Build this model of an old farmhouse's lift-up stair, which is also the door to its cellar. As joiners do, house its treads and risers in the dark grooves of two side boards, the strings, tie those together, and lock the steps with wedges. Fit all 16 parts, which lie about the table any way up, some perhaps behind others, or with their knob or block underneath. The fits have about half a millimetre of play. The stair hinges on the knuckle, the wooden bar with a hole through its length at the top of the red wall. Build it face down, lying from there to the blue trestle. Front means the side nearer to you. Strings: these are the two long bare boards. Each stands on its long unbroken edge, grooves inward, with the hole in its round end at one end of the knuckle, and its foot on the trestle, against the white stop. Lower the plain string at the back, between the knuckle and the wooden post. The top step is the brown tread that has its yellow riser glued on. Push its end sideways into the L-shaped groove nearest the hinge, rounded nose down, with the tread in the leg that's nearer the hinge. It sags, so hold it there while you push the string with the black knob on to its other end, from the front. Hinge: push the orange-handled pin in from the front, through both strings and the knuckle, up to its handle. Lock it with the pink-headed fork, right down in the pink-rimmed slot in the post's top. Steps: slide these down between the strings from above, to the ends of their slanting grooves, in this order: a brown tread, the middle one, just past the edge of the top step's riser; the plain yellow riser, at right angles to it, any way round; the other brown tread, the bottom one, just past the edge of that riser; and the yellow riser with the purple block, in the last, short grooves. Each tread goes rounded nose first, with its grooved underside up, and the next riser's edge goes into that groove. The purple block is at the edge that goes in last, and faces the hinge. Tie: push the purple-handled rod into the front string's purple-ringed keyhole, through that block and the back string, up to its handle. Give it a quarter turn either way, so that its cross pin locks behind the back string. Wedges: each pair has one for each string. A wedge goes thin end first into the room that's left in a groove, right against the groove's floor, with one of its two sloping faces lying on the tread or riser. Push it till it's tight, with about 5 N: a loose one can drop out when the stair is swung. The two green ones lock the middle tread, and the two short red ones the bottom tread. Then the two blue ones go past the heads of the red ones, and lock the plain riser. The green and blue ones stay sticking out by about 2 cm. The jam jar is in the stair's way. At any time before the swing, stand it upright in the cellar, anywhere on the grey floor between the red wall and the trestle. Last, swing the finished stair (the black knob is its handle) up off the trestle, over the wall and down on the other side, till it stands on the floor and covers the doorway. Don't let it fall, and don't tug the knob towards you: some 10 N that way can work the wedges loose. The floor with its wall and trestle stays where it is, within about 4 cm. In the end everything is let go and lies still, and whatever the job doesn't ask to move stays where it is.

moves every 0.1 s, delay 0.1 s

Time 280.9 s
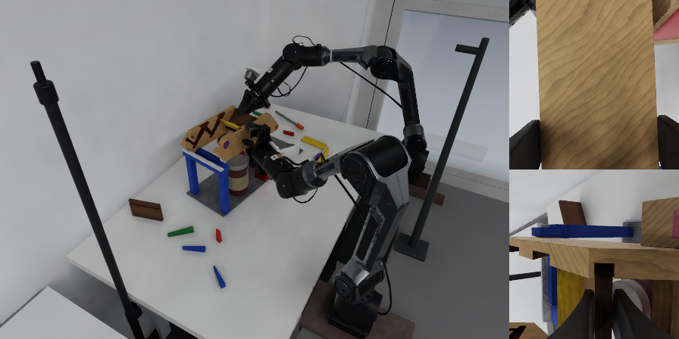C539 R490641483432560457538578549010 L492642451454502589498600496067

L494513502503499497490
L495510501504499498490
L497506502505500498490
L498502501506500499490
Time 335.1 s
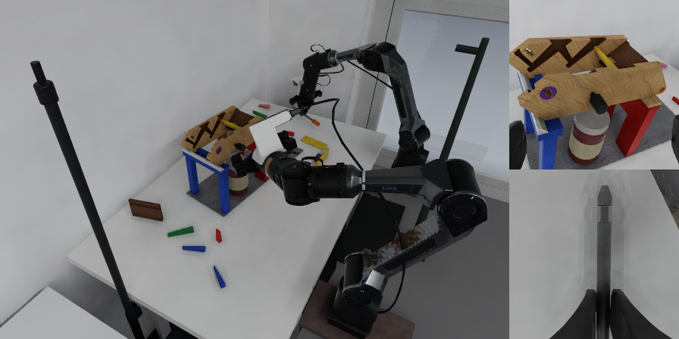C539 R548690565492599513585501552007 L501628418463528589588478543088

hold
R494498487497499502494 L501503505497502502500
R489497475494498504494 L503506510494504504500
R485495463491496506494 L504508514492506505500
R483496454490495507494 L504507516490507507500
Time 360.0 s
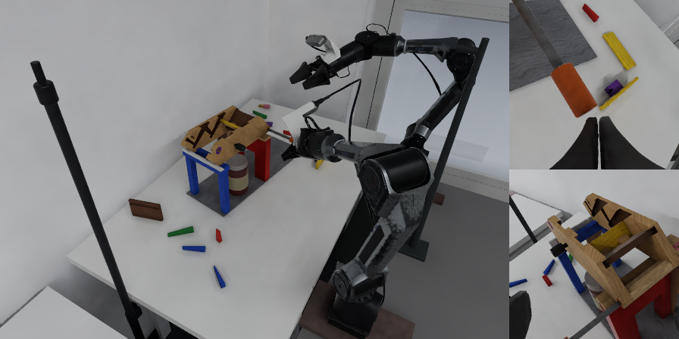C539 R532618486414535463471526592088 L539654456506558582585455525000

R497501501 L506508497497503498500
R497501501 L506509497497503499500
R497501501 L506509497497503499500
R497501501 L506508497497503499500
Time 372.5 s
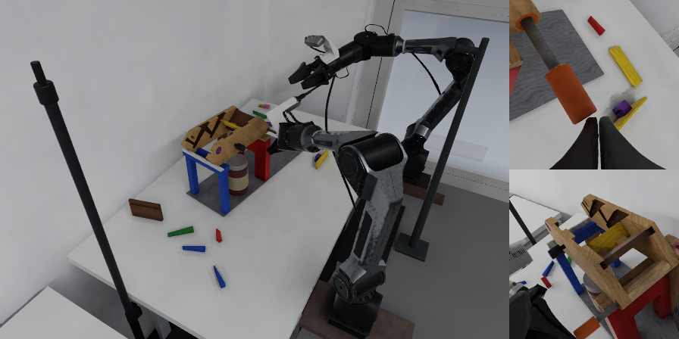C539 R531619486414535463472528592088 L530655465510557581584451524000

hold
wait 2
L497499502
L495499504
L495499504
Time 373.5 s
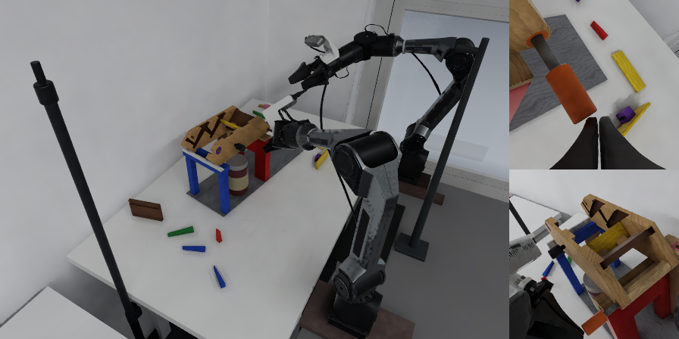C539 R531619486414535463472528592088 L528655467510557581584451524000

L498499501
hold
hold
hold
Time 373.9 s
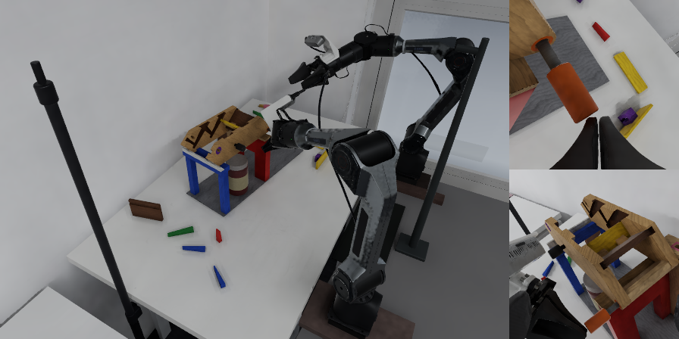C539 R531619486414535463472528592088 L527655468510557581584451524000

L497499502
L495499504
L495499504
L495499504
L494499505
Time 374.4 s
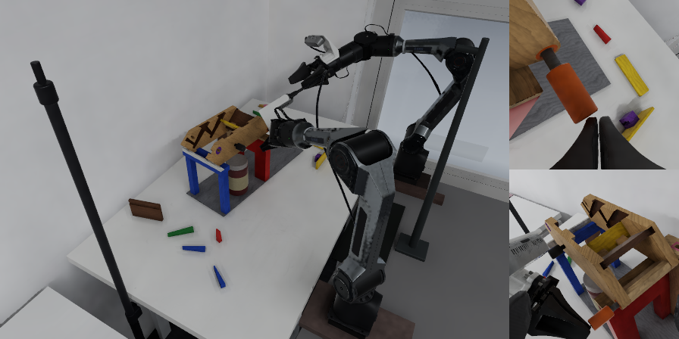C539 R531619486414535463472528592088 L526655469510557581584451524000

L494499504
L495499503
L496499503
L497498503
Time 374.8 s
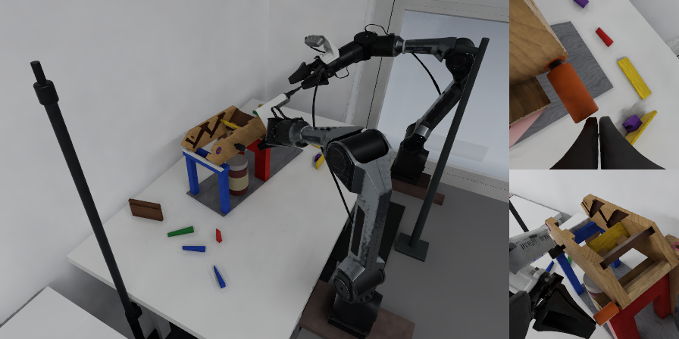C539 R531619486414535463472528592088 L524655470511557581583451524000

L497498503
L498498501
L499498500
L498498500
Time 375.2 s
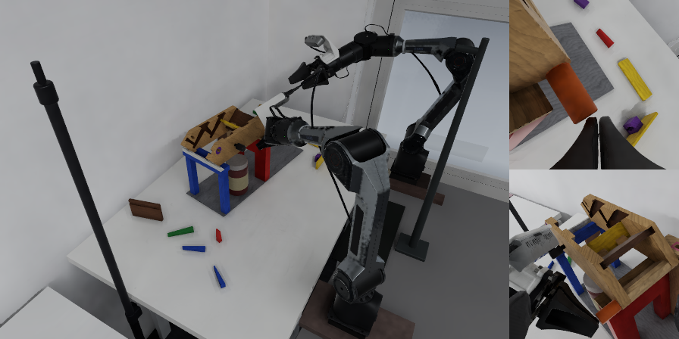C539 R531619486414535463472528592088 L523655471511558581583450524000

L499498500
L499498500
L499498500
L499498500
L499498500
L499498500
L499498500
L499498500
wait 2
L496498500501499501500
L494497501501498501500
L491497501501497501500
L489497501501496501500
L487496501501496502500
L484495501502495502500
L484496501502495502500
L485496501502495502500
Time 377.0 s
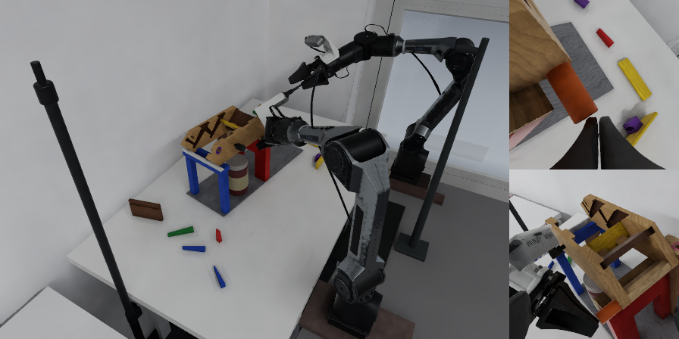C539 R531619486414535463472528592088 L523655471511558581583450524000

L485496501502495502500
L485496501502495502500
L485496501502495502500
L485496501502495502500
L485496501502495502500
L485496501501496503500
L486496501501496503500
L486496501501495502500
L486496501501495502500
L486496501501496502500
L486496501501496503500
L486496501501496503500
L486496501501496503500
L486496501501495503500
L486496501501495502500
L484496501502495502500
L482495501502495503500
L482495501502495503500
L483495501501495503500
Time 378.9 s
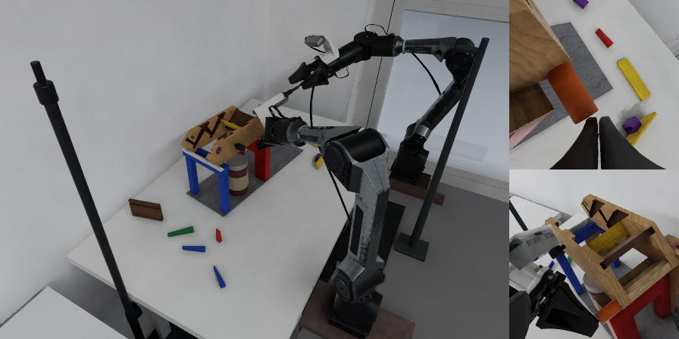C539 R531619486414535463472528592088 L523655471511557581583450524000

L483495501501495503500
L483495501502494503500
L483495501502494503500
L483495501502494503500
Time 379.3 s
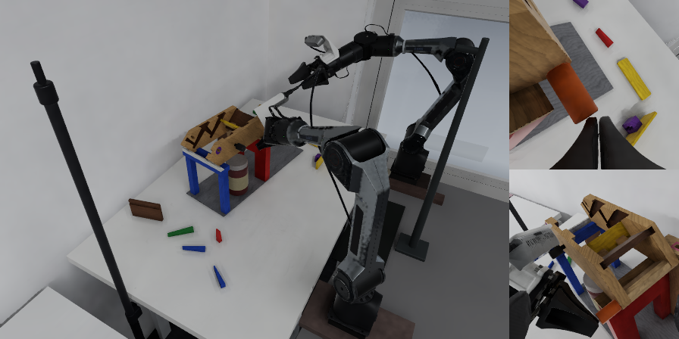C539 R531619486414535463472528592088 L523655471511558581583450524000

L483496501502494502500
L483496501502494502500
L483495501502494503500
L483495501501494503500
L483496501501494503500
L483495501502494503500
L483495501502495503500
L486496501501496502500
L489497501501497502500
L491498500501497501500
L494498500500498501500
L497499500
L499500500500499500500
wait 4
L502500497
L506500494
L508500493
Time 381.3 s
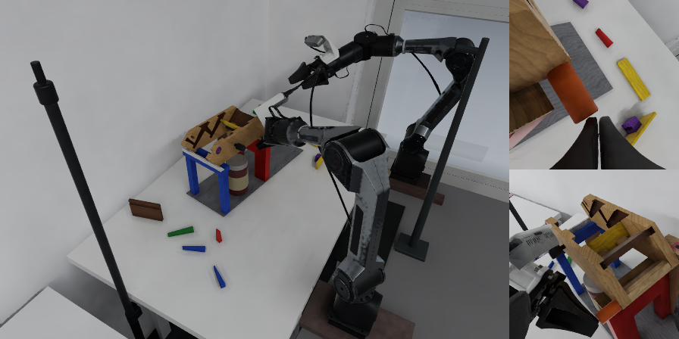C539 R531619486414535463472528592088 L523655470510557581583450525000

L509500494
L513501494
L516502494499504499500
L519503493499504499500
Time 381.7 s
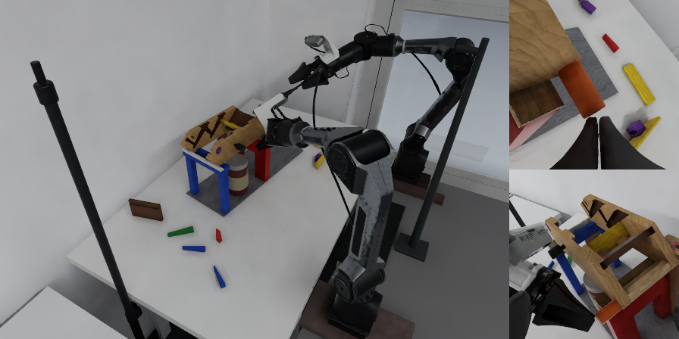C539 R531619486414535463472528592088 L522654469507557582582450528000

L521504492499505499500
L520505493499505499500
L520505496499506499500
L519505498498506499500
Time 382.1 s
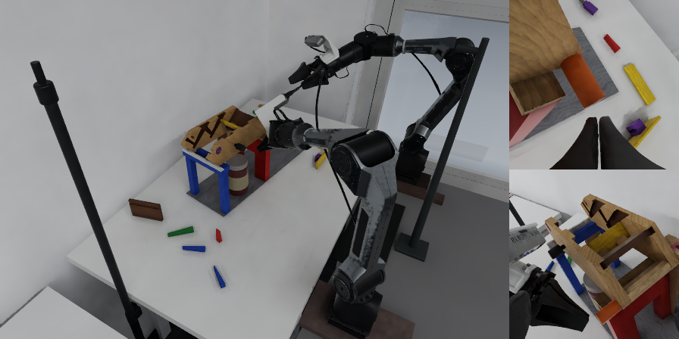C539 R531619486414535463472528592088 L523654467505556583582450528000

L519505498498506499500
L518504498498506498500
L518504498498506498500
L518504498498506498500
L518505498498506499500
L518504498498506499500
L518504498498506499500
L518504498498506499500
L518504498498506499500
L518505498498506499500
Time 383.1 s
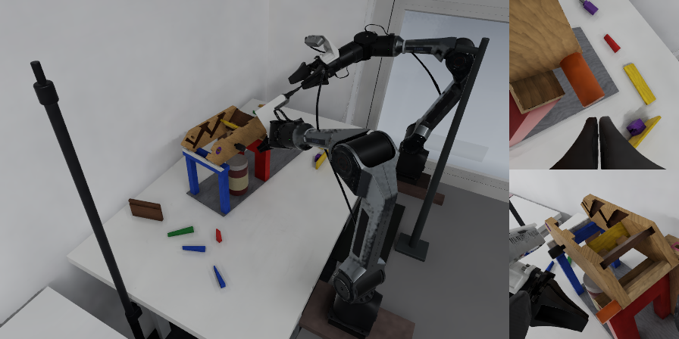C539 R531619486414535463472528592088 L523654467505556582582451529000

L518504498499506499500
L518504498499506499500
L518504498498506498500
L518505499498506498500
L518505498498506498500
L518505498498506499500
L518505499498506499500
L518505499498506498500
L518505498498506498500
L518505498498506499500
L518505498498506499500
L518505498498506498500
L518505498498506498500
L518505498498506498500
L519505498498506498500
L518505498498506499500
L516505498498505499500
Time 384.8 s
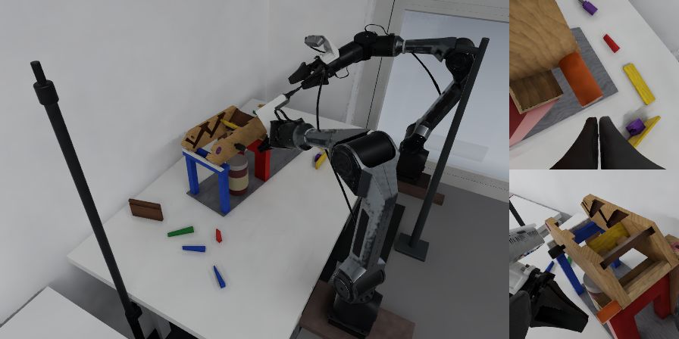C539 R531619486414535463472528592088 L523654467506556582582451528000

L514504498499505499500
L514504498499505499500
L513504498499505499500
L513503499499505499500
L513503499499505499500
L513503499499505498500
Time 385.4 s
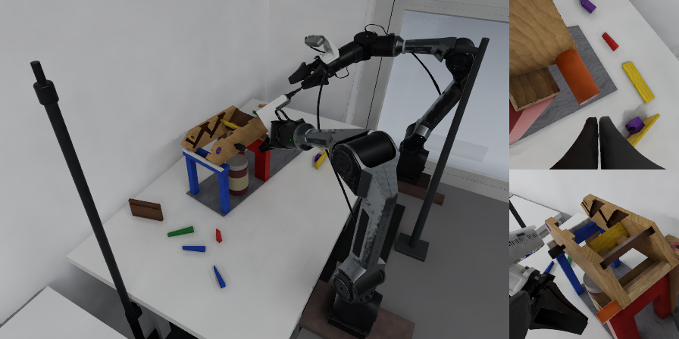C539 R531619486414535463472528592088 L524654467506556582582451528000

L513503498499504498500
L513503498499504499500
L513503499499505499500
L513503499499505498500
L513503499499504498500
L513503499499504499500
L513503499499504499500
L513503499499504498500
L513503499499504498500
L513503499499505498500
L512503499499504499500
L512504499499504499500
L512504499499504498500
L512503499499504499500
L512504499499504499500
L512504499498505499500
L512504498498505499500
L512503499499504499500
L513503499499504498500
L512503499499504498500
L512503499499504498500
L512503499499504498500
L512503499499504498500
L512503499499504498500
L512503499499504498500
L512503499499504498500
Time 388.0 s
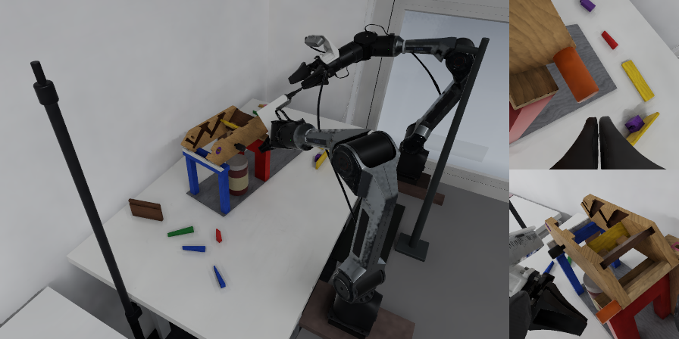C539 R531619486414535463472528592088 L524654467507557582583451527000

L509503499499503499500
L506502499
L503501499
L503501500
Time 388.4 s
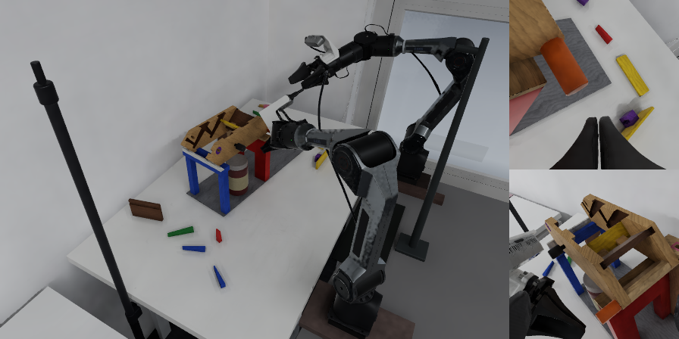C539 R531619486414535463472528592088 L526655467509557582583450526000

L503501500
L503501500
L502501499
L502501499
L502501499
R494506510501502498460 L502493491501501499540
R488511521502504495460 L502484483503500498540
R483516532503507493465 L500477476504500498540
R483520539504509492485 L495475473505499498540
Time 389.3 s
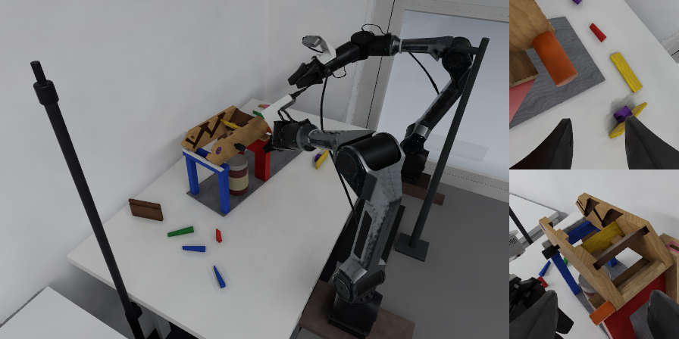C539 R528620489414537464474528592049 L528652464510556582583449524037

R486518535503508493495 L495479476504498498540
R487518536504508493500 L489483475504497500528
R488518538504508493500 L484484474505496502512
R488518542505509493500 L480485472505495503500
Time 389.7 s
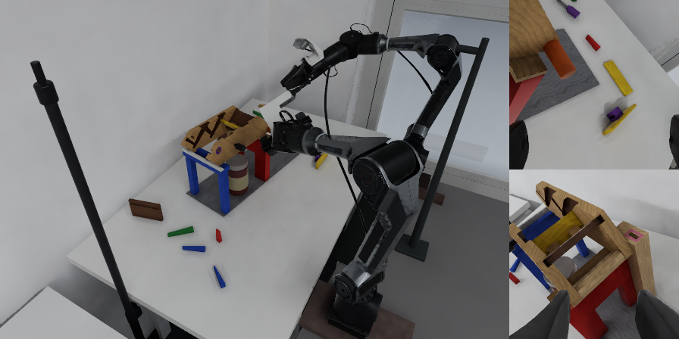C539 R522628501416546472484528595039 L525643455508550586582448523087

R489519544505510493500 L476486471506494505500
R490519544505510493500 L475487471506494506500
R491518544505510493500 L474488471505494507500
R493518544505510493500 L475489471505493507500
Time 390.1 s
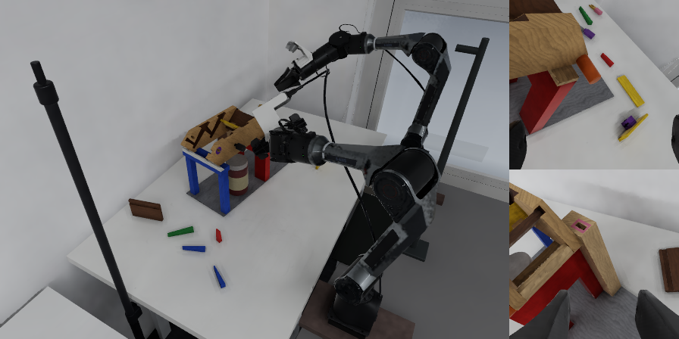C539 R518636513418554480495527596039 L517638445497545589584453526088

R495517545506510494500 L477489470505493508500
R496516545506509494500 L477490470505492508500
R497515546507509494500 L479491470505492508500
R498515546507509495500 L480491471504492508500
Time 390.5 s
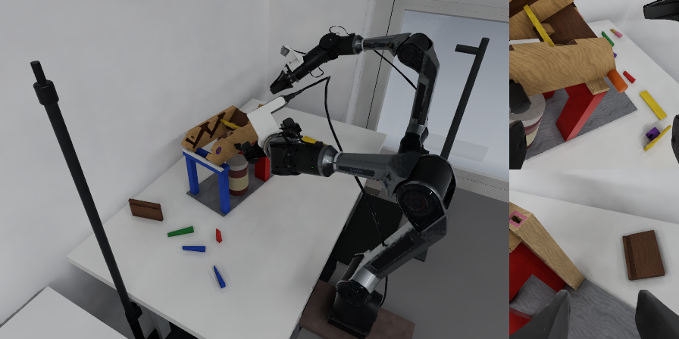C539 R515644526422562487505526596039 L509633435484539591587462532088

R499514546507510495500 L482492472504493508500
R501513547507510495500 L484493474504493508500
R502512547508510495500 L486495476504494507500
R503510545508509496500 L488496480503494506500
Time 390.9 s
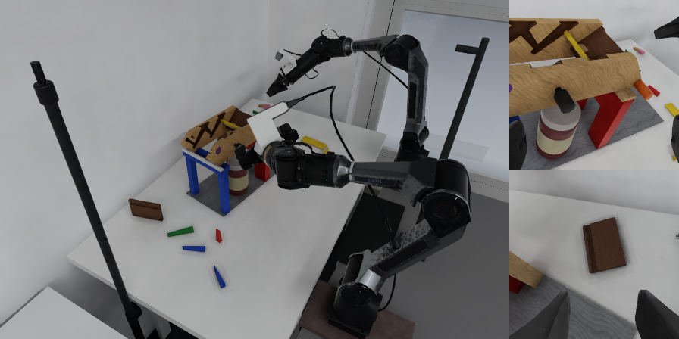C539 R514652536426567494514524596039 L505630426473534590588471537088

R504502535508507498500 L491499487502496503500
R504498530508506499500 L492500491502497501500
R504496527508505499500 L493501494502498500500
R504494527508505499500 L493502495
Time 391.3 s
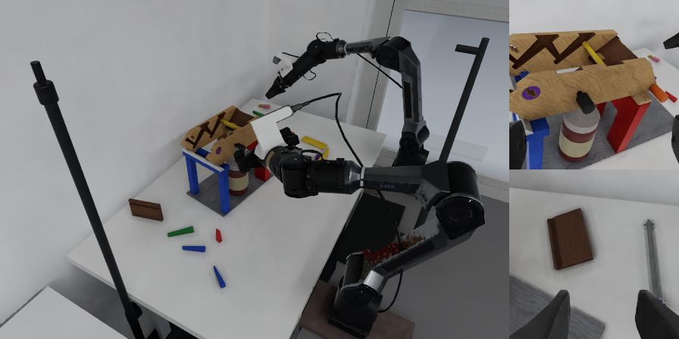C539 R513659546430571499521522595039 L503628421466530589588478541088

R505493525508505500500 L493503496502498499500
R505491523508505500500 L494503497502499498500
R505489521508504501500 L494503498502499498500
R505487519508503501500 L493503498502499498500
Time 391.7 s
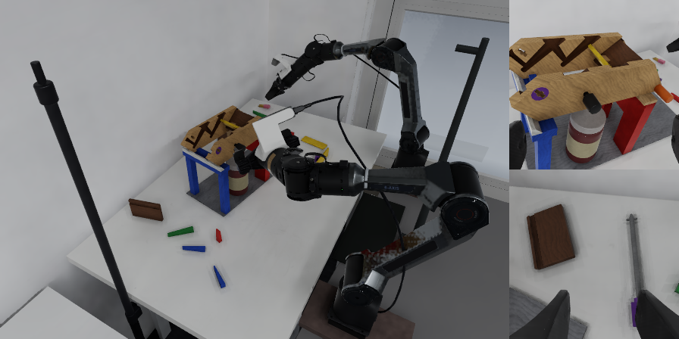C539 R514662550432573501524521595039 L502628419464529589588480542088

R505487519509503501500 L494504498502499498500
R504486519509503501500 L494504499502499497500
R504486518509503501500 L494504499502499497500
R504484516508503501500 L494504500502499496500
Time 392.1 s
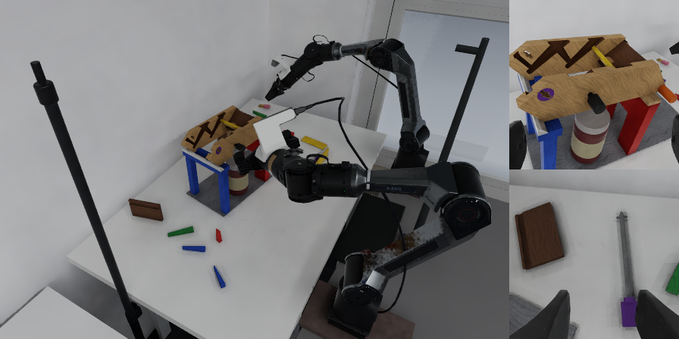C539 R514664552433574503526520595039 L502627418463528588588481543088

R504483514508503502500 L494504501502500496500
R504481512508502502500 L494504501502500496500
R504481511508502502500 L494505502502500496500
R504481511508502502500 L494505502502500496500
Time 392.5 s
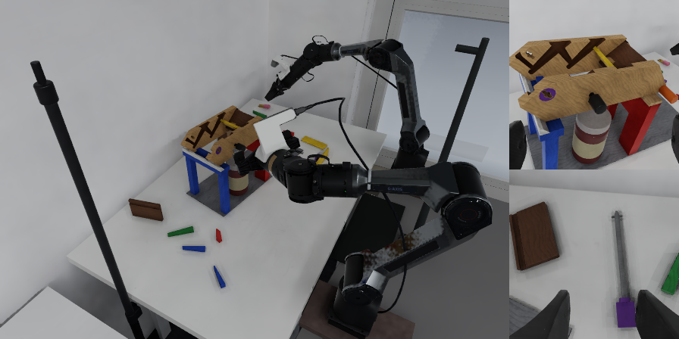C539 R514665553433575504527519594039 L502627418462528588588482544088

R504481511508502502500 L494505502502500496500
R504481511508502502500 L494505502502500496500
R504481511508502502500 L494505502502500496500
R504482509507501502500 L494505502502500496500
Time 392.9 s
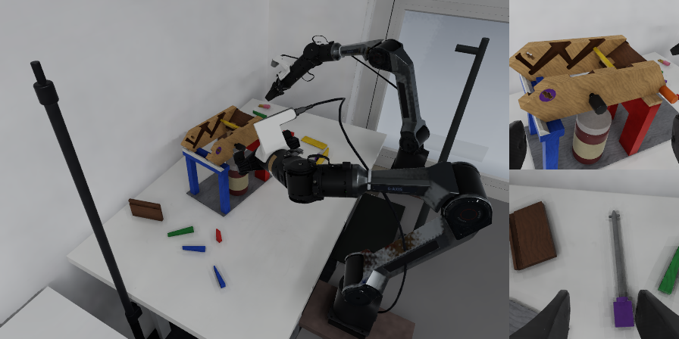C539 R514665554434575505527518595039 L502627418462528588588482543088

R503481508506501503500 L494505502502500495500
R503481507506501503500 L494505502502500495500
R503481507506501503500 L494505502502500495500
R502481506506501503500 L494505502502500495500
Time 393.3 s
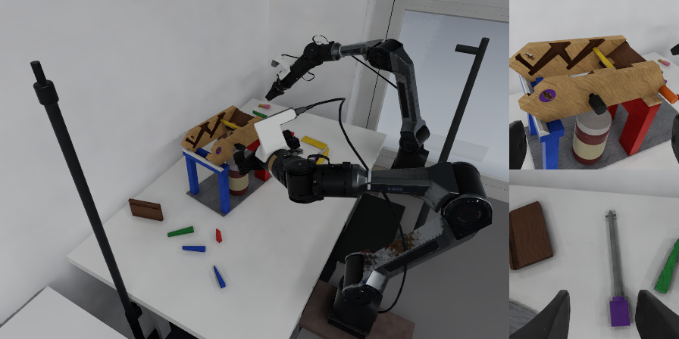C539 R514665554434575505527517595039 L502627418462528588588482543088

R502482506506501503500 L494505502502500495500
R502482506506501503500 L495505502502500496500
R502482506506501502500 L496504501501500497500
R502482505506501502500 L498503501
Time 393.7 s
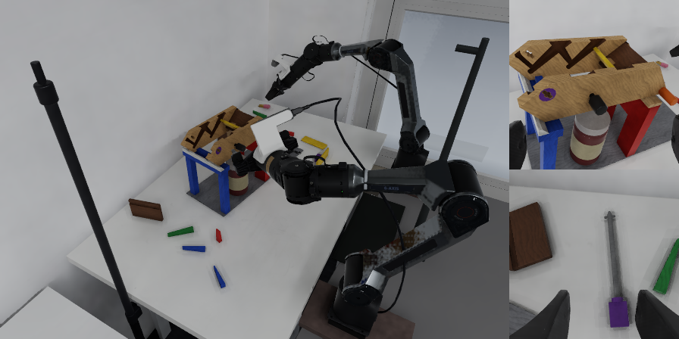C539 R514665555434575506528517595039 L501627418463527589588479543088

R502482505505501503500 L499502501
R502482505505500503500 L499502501
R502482505506500503500 L499502500
R502482505506500503500 L499502500
